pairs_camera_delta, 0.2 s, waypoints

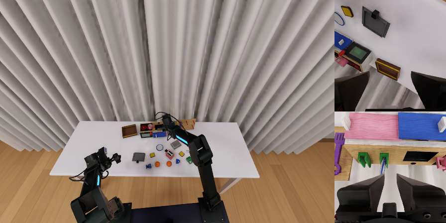R 4 115 1072, -9 -6 99, -99 12 -8, 19. L -338 310 889, 20 -1 98, -86 49 18, 67. Camera 1016, 0 -68 -73

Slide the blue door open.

R: position x=-20 y=+22 z=-3 rotation rx=-3.5 ry=-1.1 rz=-1.6 grip=+1 | L: position x=+0 y=+0 z=+0 rotation rx=+0.0 ry=+0.1 rz=+0.0 grip=+1
